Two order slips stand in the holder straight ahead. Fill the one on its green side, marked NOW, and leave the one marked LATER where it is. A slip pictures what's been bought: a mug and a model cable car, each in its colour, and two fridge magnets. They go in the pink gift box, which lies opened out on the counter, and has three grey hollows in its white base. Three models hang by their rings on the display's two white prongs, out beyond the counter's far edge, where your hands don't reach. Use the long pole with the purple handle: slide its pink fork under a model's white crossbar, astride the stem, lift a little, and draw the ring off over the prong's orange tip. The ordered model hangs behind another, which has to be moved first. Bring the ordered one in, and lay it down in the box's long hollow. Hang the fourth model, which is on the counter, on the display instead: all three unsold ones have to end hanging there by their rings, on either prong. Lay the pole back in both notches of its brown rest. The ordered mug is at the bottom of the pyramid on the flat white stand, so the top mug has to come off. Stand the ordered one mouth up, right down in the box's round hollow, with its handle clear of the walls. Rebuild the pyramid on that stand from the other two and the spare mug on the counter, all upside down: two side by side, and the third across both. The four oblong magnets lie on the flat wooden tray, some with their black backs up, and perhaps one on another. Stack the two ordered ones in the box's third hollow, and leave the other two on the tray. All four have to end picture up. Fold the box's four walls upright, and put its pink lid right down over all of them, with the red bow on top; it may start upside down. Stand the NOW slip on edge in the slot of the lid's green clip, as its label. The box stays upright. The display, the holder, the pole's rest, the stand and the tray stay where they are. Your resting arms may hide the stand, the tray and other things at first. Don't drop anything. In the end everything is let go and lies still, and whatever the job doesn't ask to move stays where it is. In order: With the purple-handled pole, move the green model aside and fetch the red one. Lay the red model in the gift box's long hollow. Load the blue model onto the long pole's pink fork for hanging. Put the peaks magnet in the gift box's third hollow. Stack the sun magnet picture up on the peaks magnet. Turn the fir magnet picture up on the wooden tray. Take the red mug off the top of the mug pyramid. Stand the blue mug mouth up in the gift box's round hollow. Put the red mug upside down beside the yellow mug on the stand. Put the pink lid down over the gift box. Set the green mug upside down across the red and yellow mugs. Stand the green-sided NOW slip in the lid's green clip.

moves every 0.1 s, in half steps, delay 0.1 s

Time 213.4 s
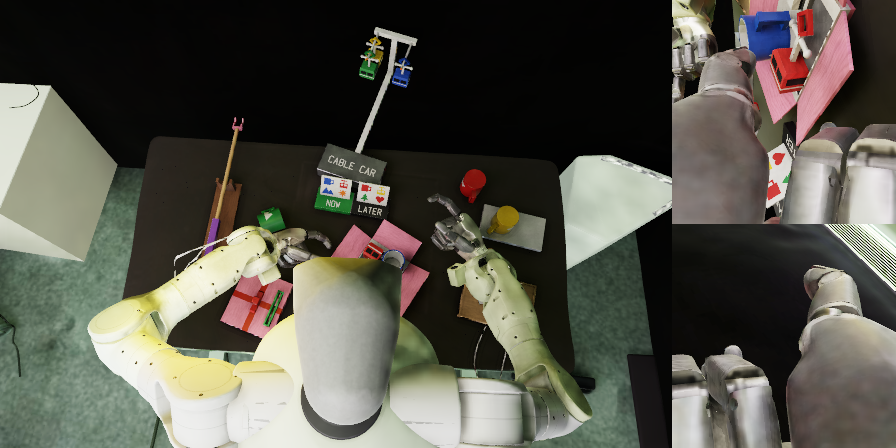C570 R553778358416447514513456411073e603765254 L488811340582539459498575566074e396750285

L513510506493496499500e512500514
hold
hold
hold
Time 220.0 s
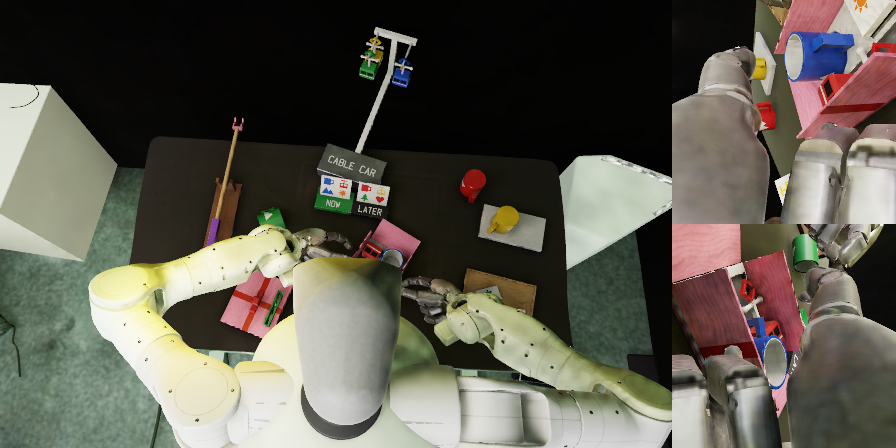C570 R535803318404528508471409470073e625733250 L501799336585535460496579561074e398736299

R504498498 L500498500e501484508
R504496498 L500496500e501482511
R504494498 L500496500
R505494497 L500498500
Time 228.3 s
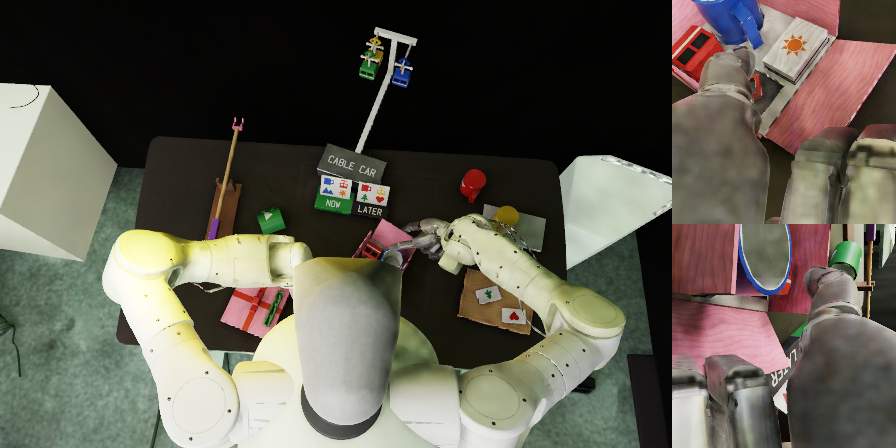C570 R536815350416545471473418449073e613736286 L503807322595531500475578442074e409721312

R493480489 L508480512e516472512
R490482487 L510480513e519468515
R490484484 L510482516
R490484484 L510484516
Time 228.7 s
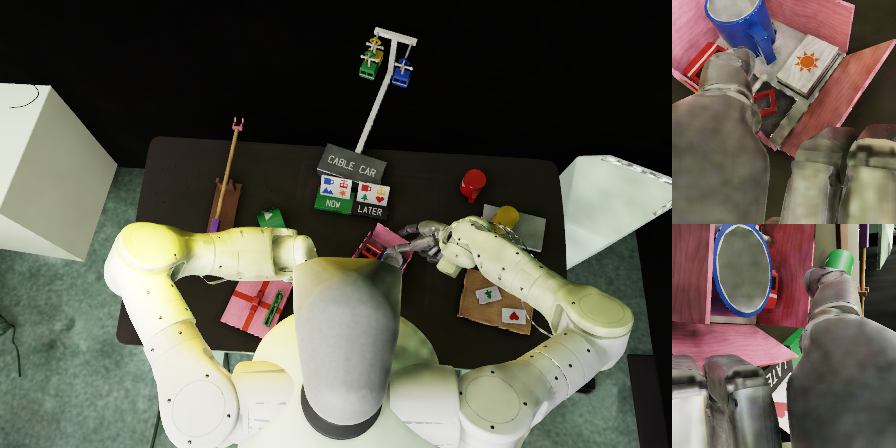C570 R534811347416546471473418449073e614733285 L505803325595531500475578442074e412717314

R490486484 L509484517
R490488484e505480504 L509484517e521474512
R495494491e501480508 L507492513e523474513
R498496499 L505498509
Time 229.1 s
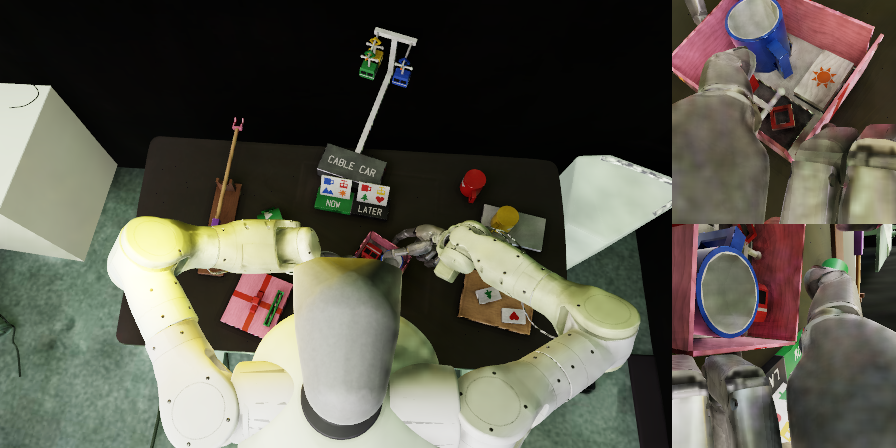C570 R532808344416546471473418449073e615730285 L507800329595531500475578442074e415714316

L505500507
L504500508
L503500505e513490506
L502500504e511488506
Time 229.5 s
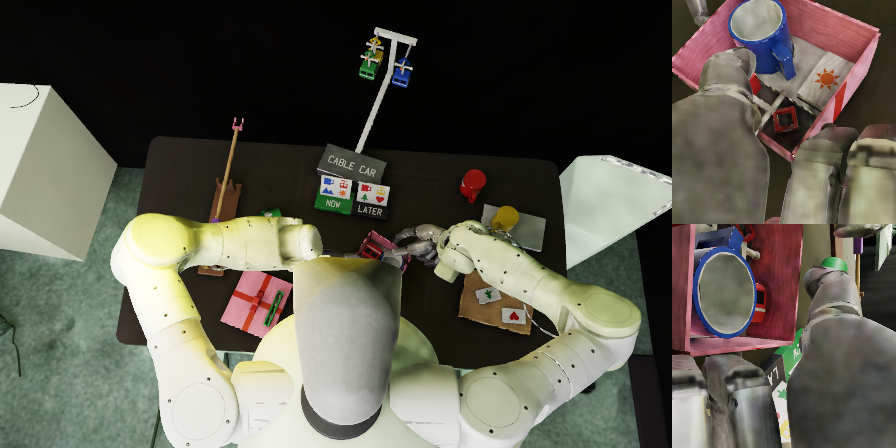C570 R532808344416546472473419448073e616729285 L508800329595531500475577442074e416712317

R497500498 L497496498
R497500495 L493494492
Re497486510 L492488494
Re497484513 L494484495
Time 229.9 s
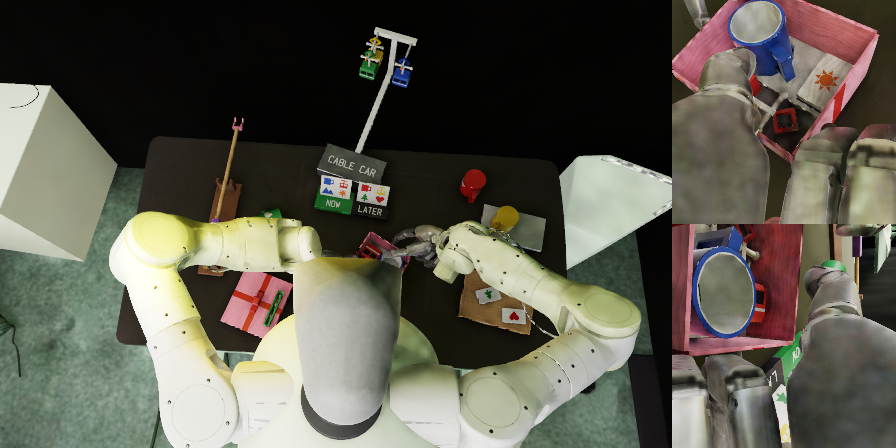C570 R532808343416545471474418449073e616729285 L507799328595531500475578442074e417710317

R500500503 L495490496e506478502
R505494509 L495490496e509474502
R510488516 L497482495
R510484516 L495480493
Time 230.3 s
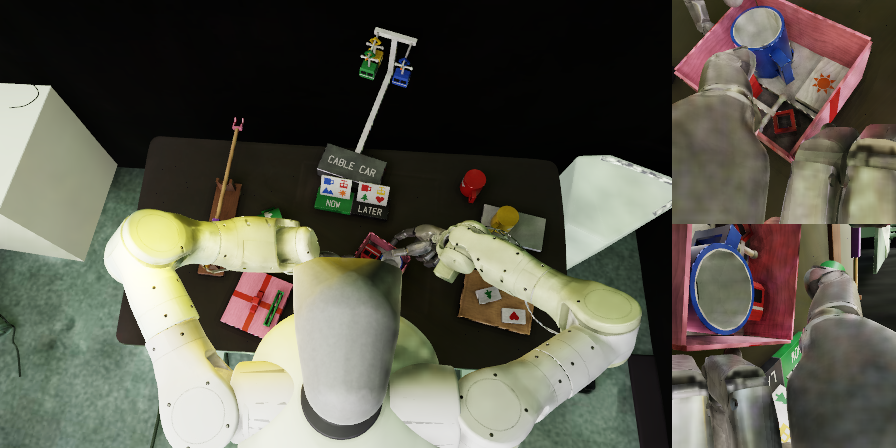C570 R532807344416545471474418449073e615727286 L507796327595531500475578442074e416706316

R508478512 L494482495
R507484508e501478508 L496490499
R505492507e498478512 L498496499e510482503
R502492507 L498498499e515480504
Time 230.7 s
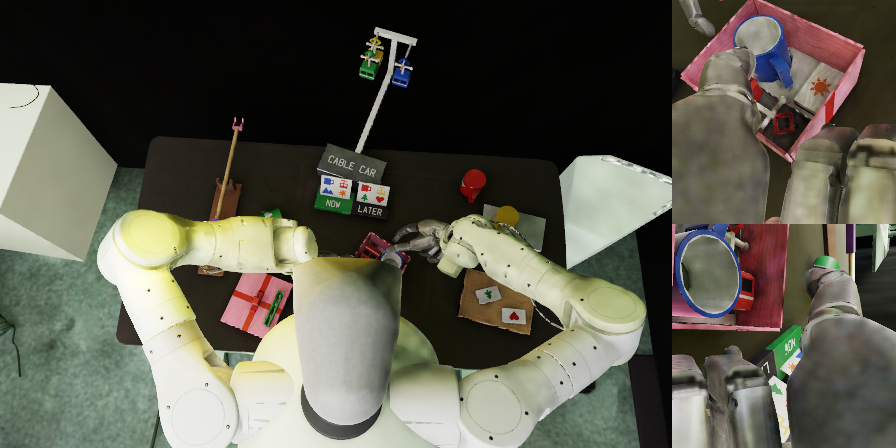C570 R533804346416545471474418449073e616725287 L506793326595531500475578442074e415704315

R503494505 L500498500
R505494504 L500498500
R505494504 L500496500
R505494504
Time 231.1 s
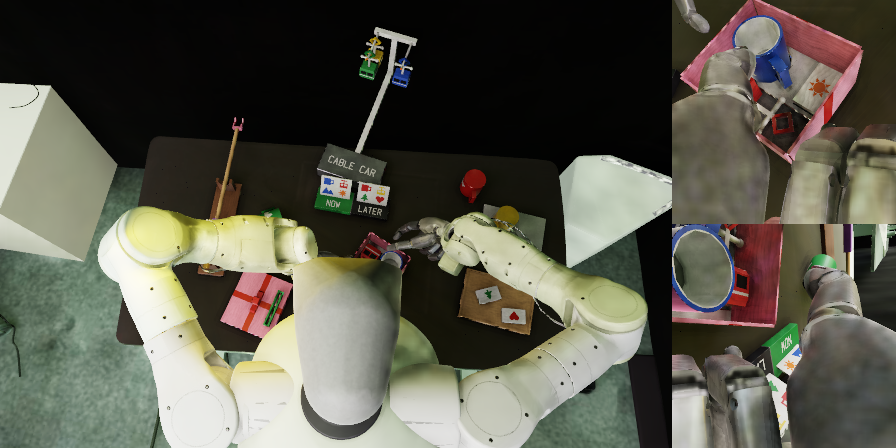C570 R534802346416545471474418448073e616723287 L506792326595531500475578442074e417702316

R503496502e498482509
R502498504e497484510 Le510488503
R501498506 Le510488503
hold
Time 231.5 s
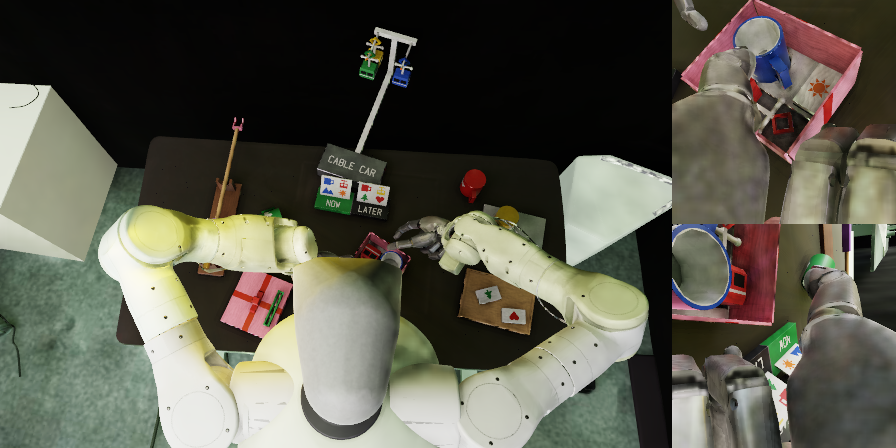C570 R534802347416545471474418449073e616721288 L506792326595531500475578442074e418700316

hold
hold
hold
hold
